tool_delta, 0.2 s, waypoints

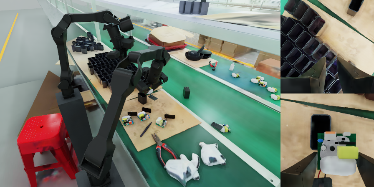R 43 482 743, -19 95 24, 78 0 63, 43. L -89 356 865, 29 96 1, -42 14 -90, 14. Camera 568, -1 56 83, 100 1 0

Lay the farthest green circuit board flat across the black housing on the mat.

R508493504500500501457 L500500500500500500501
